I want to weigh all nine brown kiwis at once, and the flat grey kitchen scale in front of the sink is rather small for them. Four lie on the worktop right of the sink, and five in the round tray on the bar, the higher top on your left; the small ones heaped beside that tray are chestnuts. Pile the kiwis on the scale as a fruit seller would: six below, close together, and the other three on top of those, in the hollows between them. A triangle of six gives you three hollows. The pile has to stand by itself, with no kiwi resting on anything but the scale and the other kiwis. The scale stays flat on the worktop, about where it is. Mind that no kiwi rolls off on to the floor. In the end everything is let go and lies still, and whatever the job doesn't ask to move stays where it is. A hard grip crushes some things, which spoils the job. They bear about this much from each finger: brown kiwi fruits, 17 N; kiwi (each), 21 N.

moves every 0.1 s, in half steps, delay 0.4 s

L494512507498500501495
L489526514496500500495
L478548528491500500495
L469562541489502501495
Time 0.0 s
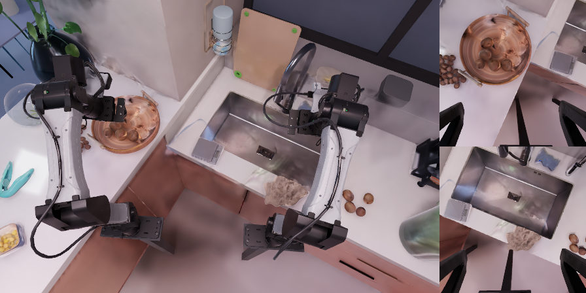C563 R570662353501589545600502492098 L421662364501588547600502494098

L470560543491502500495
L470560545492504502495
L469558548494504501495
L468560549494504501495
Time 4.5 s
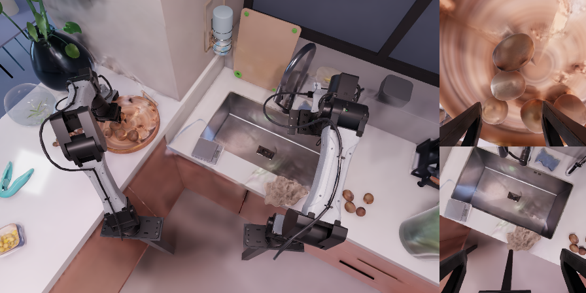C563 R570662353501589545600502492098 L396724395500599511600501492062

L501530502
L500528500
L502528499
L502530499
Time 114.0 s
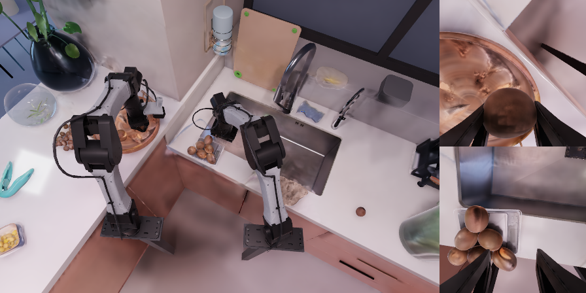C563 R511744388494599513593510465048 L431715384501600501530500404046

R558502477503500501500 L553504513501470502500
R572508459500500500500 L564506514501468502500
R555506467 L554504512504476503500
R558504473503500501500 L554504512505474502500
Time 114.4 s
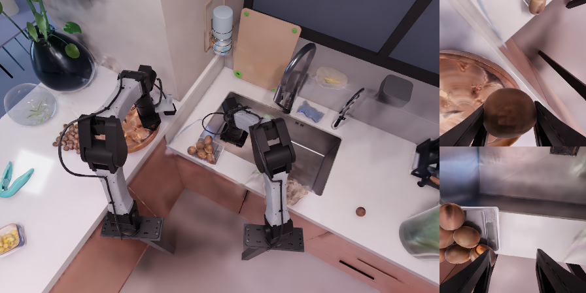C563 R521744383495599513592509462048 L442713384501600502539501408046

R560506472 L555506514505470502500
R572508459500500500500 L566510517504468500500
R554506470 L553508515503474501500
R555506472 L553512513503472501500
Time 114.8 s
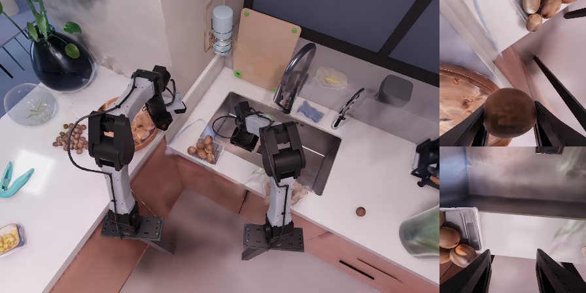C563 R531744378496599513591509459048 L451714385501600500549500413046

R560508467500496500500 L553516515503470501500
R571510453498498501500 L565522516504466500500
R556508464 L554518512504474500500
R555506467500498500500 L551524514506474499500
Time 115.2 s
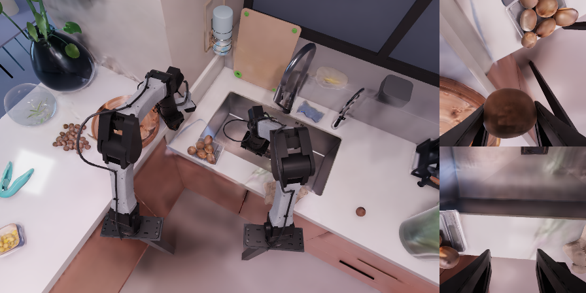C563 R541744373496599513589509456048 L461716386501600500558500418046

R556508464 L549530519508470498500
R567508455498496501500 L559540525508468498500
R554508464 L551532523508474498500
R553508466498496501500 L548538522510474498500
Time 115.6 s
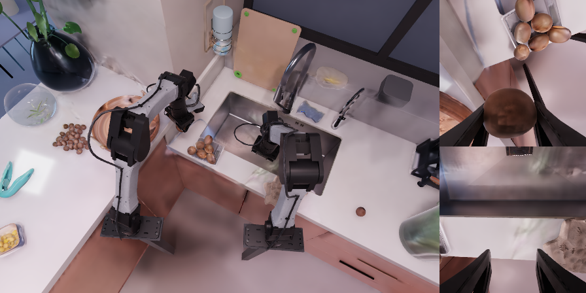C563 R552744368497599513588509453048 L469720386500600498567499426046

R554510461498496501500 L544542523510472498500
R565512451 L549552523510470498500
R552510460 L540546519508476498500
R549508463498494501500 L538546520510476498500
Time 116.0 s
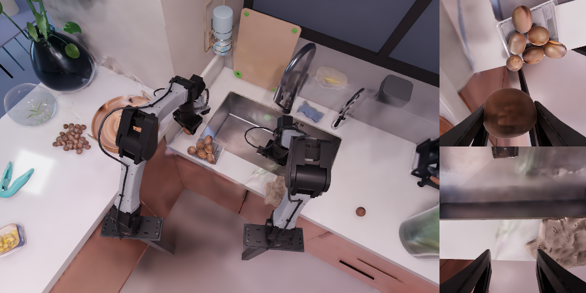C563 R563744363497599514587509451048 L476726386499600497575498434046

R551508463499494503500 L535544523512476497500
R563510455499496503500 L537556522510474498500
R550510461 L529550515506480499500
R546510461498494501500 L526546512506482499500
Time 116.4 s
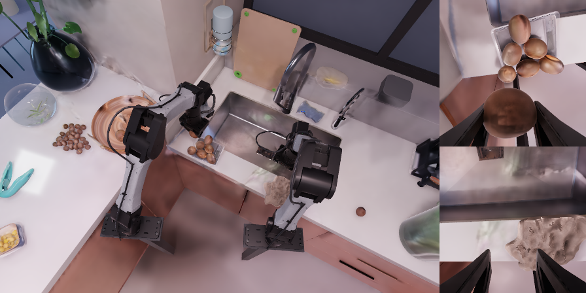C563 R573744357498599513585508448048 L481734387499600497582499443046

R548510462499494503500 L522534514508484498500
R560510454 L523532516510484498500
R548510462497496504500 L519528511508488498500
R543512464497494504500 L513522509506492499500
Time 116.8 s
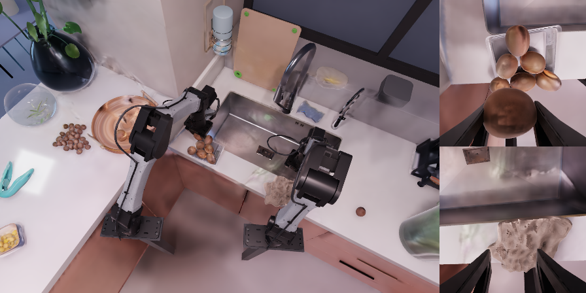C563 R584744352499599513584508446048 L485741388500600497587499451046

R545512463497494504500 L507514506504494500500
R560514458497496504500 L504510505
R548514466495496504500 L504510505
R545516468494494507500 L504510505
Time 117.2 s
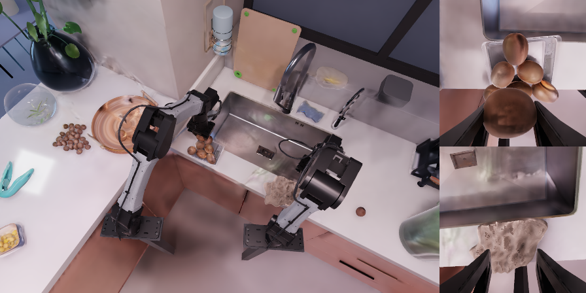C563 R594744346500599514582508443048 L488744389501600499590499456046

R545520463495494509500 L502510504
R556520456494496510500 L501510502
R541520461494496510500 L498506501
R538520464495494509500 L496504502
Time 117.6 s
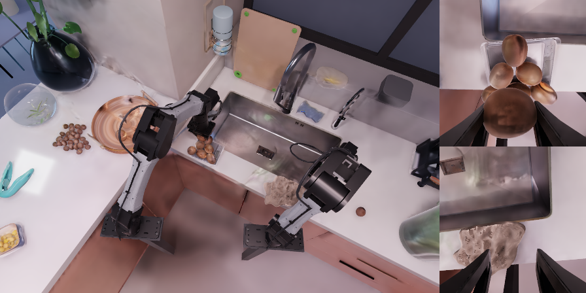C563 R605744341502599515581507441048 L488745389501600500591499458046

R540520463495494509500 L496500502
R553522457496496511500
R540522463496496511500
R537522465496496511500
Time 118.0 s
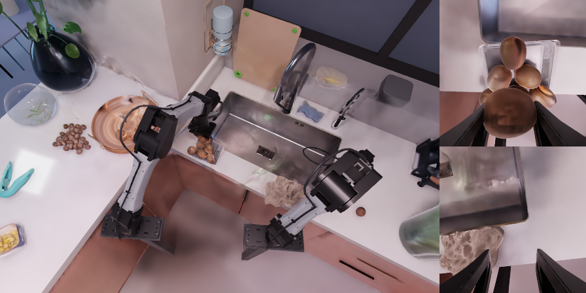C563 R615744336503599514579506439048 L489746389502600500591499458046

R536522463495496513500
R550524461497496512500
R537524465497498512500
R534526464497498512500
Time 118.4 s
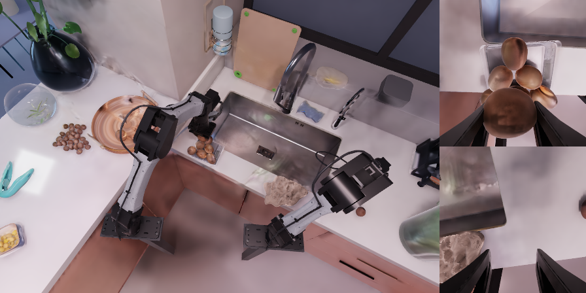C563 R626744330504599514578505437048 L489746389501600501591499458046

R534528464497496512500
R548530462497498512500
R533528467497498512500
R530532466498498514500
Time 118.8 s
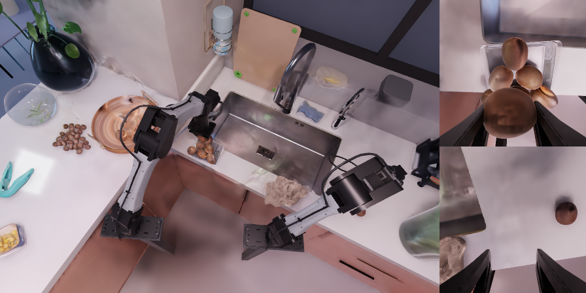C563 R637744325505599513576505435048 L489746390501600501591500458046

R523538469498496514500
R527542472498496514500
R520542473498498514500
R510538475498498514500
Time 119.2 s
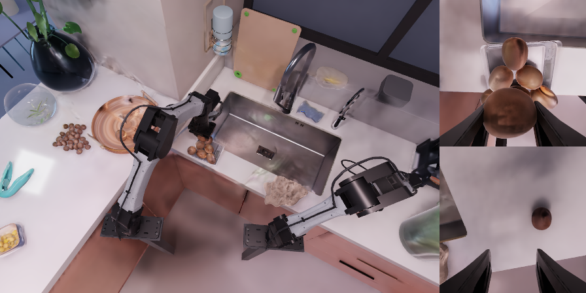C563 R647745320506599513574504433048 L489746390501600501591500458046

R500540482500498513500
R492544488500496513500
R489546492500496513500
R490546494500498513500
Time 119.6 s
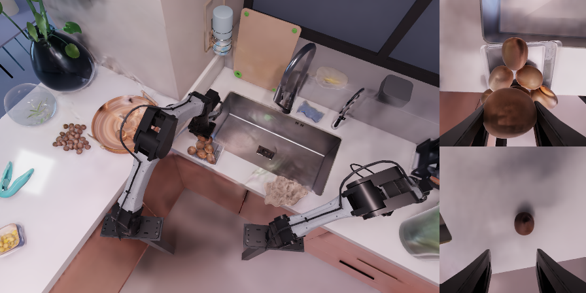C563 R654747316506599512574504433048 L489746390501600501591500458046

R492544493501498511500
R494542492501498511500
R496544491501498511500
R496540495500498509500
